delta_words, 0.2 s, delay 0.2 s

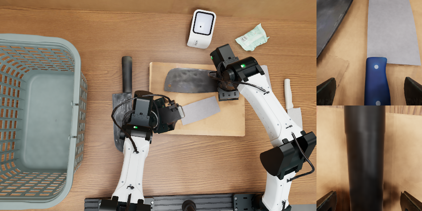R 329 789 145, 27 96 1, 6 -1 -100, 65. L 115 777 49, 67 69 26, 34 2 -94, 69. Camera 851, 9 99 9, 100 -9 0

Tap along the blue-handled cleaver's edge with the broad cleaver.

R right 2 near 1 tipleft 1 close 2 L left 3 down 14 near 9 tipnear 3 ccw 1 tipleft 1 close 1
